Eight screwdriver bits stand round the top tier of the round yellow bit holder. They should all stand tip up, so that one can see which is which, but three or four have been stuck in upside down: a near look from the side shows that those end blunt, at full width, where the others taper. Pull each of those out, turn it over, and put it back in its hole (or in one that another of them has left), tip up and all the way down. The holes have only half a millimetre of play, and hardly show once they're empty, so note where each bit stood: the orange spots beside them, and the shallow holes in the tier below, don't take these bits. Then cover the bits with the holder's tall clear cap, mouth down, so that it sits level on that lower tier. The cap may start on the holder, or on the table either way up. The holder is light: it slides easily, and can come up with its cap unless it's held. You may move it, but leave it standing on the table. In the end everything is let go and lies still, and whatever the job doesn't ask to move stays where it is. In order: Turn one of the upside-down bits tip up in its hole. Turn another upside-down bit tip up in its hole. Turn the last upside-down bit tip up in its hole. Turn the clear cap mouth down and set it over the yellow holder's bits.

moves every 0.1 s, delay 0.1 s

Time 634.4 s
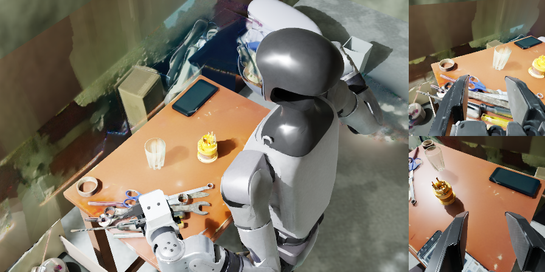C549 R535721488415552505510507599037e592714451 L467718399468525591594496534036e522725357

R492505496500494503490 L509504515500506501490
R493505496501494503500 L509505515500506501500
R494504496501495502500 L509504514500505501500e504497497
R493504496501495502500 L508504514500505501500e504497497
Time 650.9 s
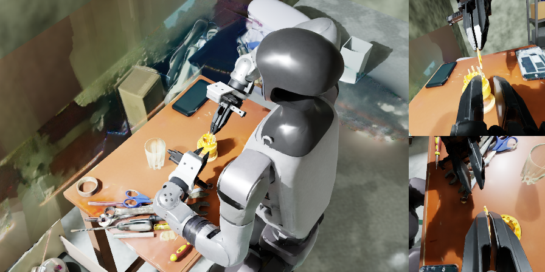C549 R502734455452568445430508571002e565682486 L498738447552503585581529450011e507732377

R501495496484497518499e511523496 L497492493511505507500e483495497
R499494497485497518499 L498492493511506506500
R498493499491497514499 L500493496508503503500
R500495498491498512499 L499495495507503504500
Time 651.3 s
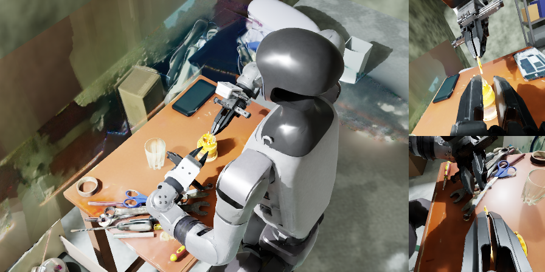C549 R502732454441542431427507568002e569690485 L497734444559495581574544449011e501731377

R502497496489498511499 L499494495507504505500e487495499
R503498496490498510499 L498495496506503504500e484494498
R502498498491499510499 L499495496506503503500
R502497498490499510499 L499494498507503502500
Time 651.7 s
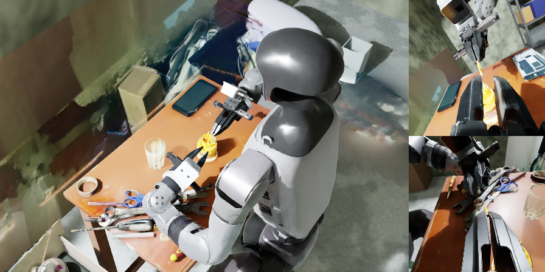C549 R502732453439527426424504565002e569695483 L498733443563493577569552449011e498730377

R502498498489499510499 L498494497507503504500
R502498500492500507499 L498496498505501503500e489495499
R502498500492500507499 L499497499505502503500e487494499
R503498498491500507499 L501497500505502503500
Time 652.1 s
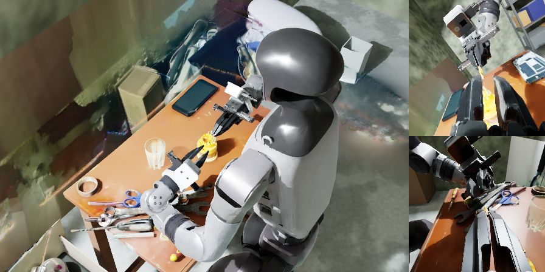C549 R502731452438513423422503563002e568701482 L498731442566490574565558450011e496729378

R502499498490500508499 L501496501506502502500
R502499499491500507499 L500498500505501503500
R502499500493500505499 L499499502503501502500
R503500500494500504499 L499499502e491495500
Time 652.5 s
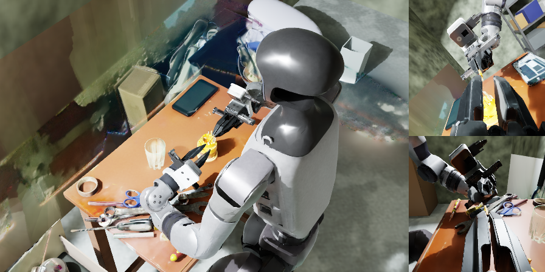C549 R503730451438499421421502562002e567706479 L499730442569487571561563452011e493728379

R503500499495500503499e502511492 L499500503e490494499
R502500499495500503499 L500500503
R502501499495500503499 L501500504
R503502498496499503499 L499500504
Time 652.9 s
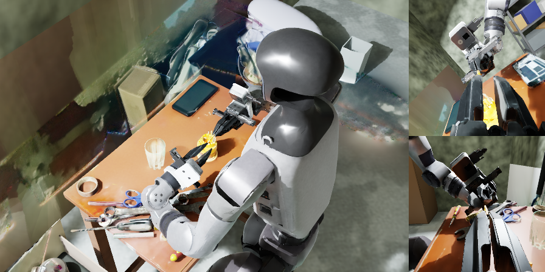C549 R503730451439491421421501561002e566710477 L500730443570487570560564452011e491727379

R503501498495500503499 L500500504
R503500499495500503499 L500500504
R502500498495500502499 L499500504
R502501499496501501499 L498500502
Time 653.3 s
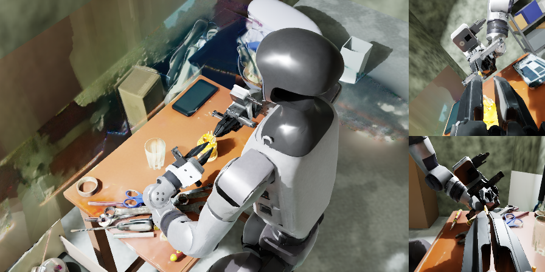C549 R503730451440485421420500560002e565712476 L501730444570487570560564452011e491727380

R502501499 L497500502
R502501498 L496500501
R502501498 L496500501
R502501498 L497500501
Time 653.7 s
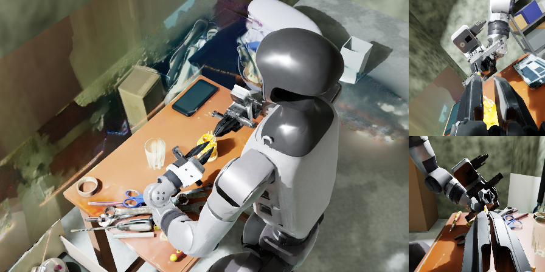C549 R503730451440484422421501561002e565713475 L501730444570487570560564452011e491727380

R502501498 L498500501
hold
hold
hold
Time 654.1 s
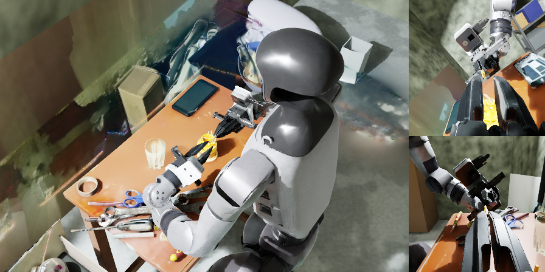C549 R504730450440483422421502561002e565713475 L500730445569487571560564452011e491727380

hold
L500501505499498501500
L501502509497496503500
L505502513497497503500
L509502513
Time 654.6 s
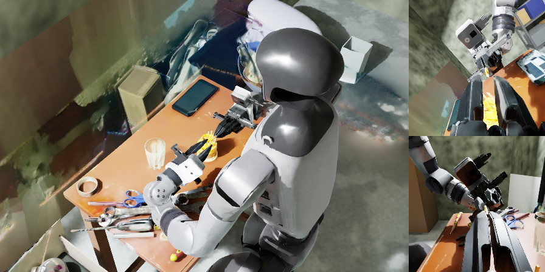C549 R504730450440483422421502561002e565714475 L500730447568490573560564453011e492727380

L508501510
L505500505
L502500502
hold
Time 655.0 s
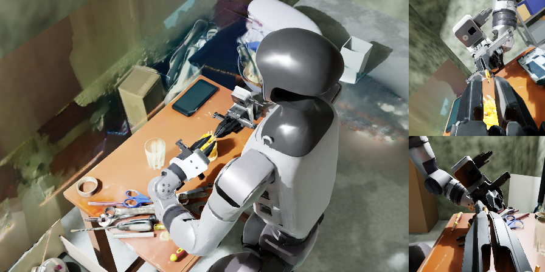C549 R504730450440483422421502561002e565714475 L502731450567492574560564452011e493728381

hold
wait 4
L500500500500500500488
L500499500500500500488
hold
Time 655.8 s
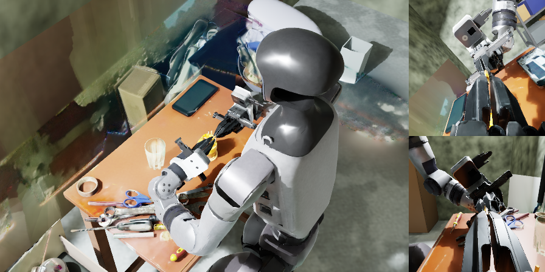C549 R504730450440482422421502561002e565714475 L502731450567492574560564452003e493728381

hold
hold
R500500500501500500514
R500500500501500500510
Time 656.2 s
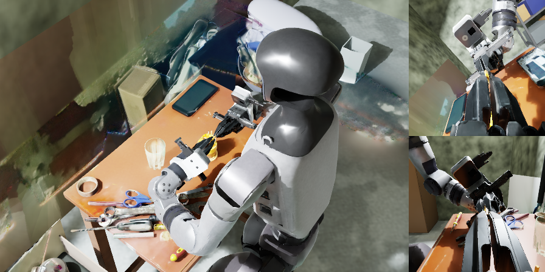C549 R504730450440482422421502561003e565714475 L502731450567492574560564452002e493728381

R500500500501500500506
hold
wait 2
R504500505 L499501498
R507501510 L498501496
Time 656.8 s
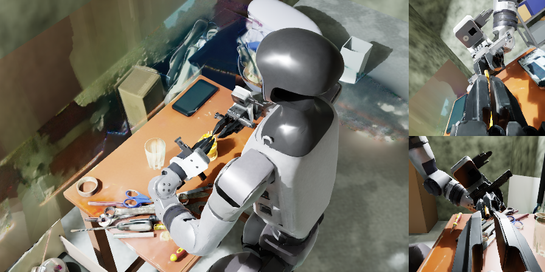C549 R504730450440482422421501561011e565713475 L502730450567492574560564453002e493728381

R509501514 L497500495
R508500517 L496500495
R506499513 L498500496
R506500514501503498500 L499500500496498503498
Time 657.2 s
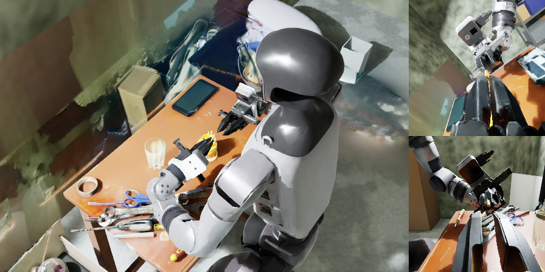C549 R507730454441483421420501560011e566713475 L501730449567492574560564452002e492727380

R506501515503505496500 L500500503492496508498
R506502515504506496500 L501500504490495510498
R504503514504506496500 L501499506490495511498
R504505515505506496500 L500499506489495511498
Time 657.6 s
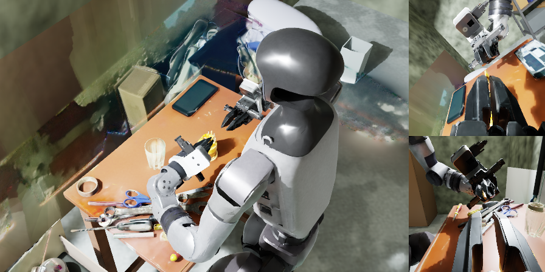C549 R509731458437489423423503563011e569711476 L502730449564504576557565449002e492727376

R503506514505505496500 L500499506490495511498
R502508514505505495500 L500500506490494511498
R501510515506506495500 L500500506489494511498
R501511515506505495500 L499500505490494510498
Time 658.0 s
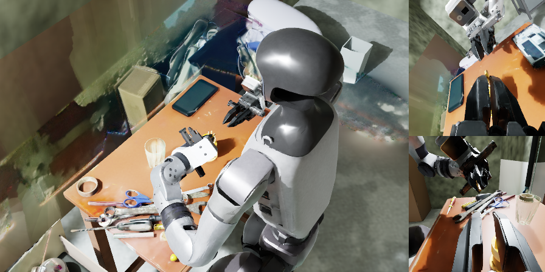C549 R510733462432496427427503568011e570709477 L502730451559522578551565444003e490725374

R500512514505505495500 L499500505490494511498e499500502
R500513514506505494500 L499500506489494511498
R498512512506505495500 L499500505489495511498
R498513511506505495500 L498500505489494511498
